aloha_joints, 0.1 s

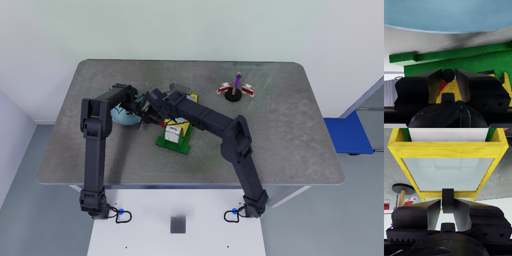R joints 49 126 111 -57 44 60, 408 -10 167, 66 -23 -72, 33 94 0, 16. L joints -8 138 106 -67 59 112, 407 96 54, -21 -83 -51, 93 -33 14, 19. Camera -166 -34 928, 52 -2 -85, -1 -100 2
[-0.148, 2.414, 1.852, -1.163, 1.029, 1.963, 0.22, 0.854, 2.205, 1.942, -0.993, 0.767, 1.055, 0.18]

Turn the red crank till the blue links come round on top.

[-0.156, 2.447, 2.011, -1.298, 1.086, 1.953, 0.09, 0.852, 2.228, 1.923, -1.044, 0.701, 1.055, 0.01]
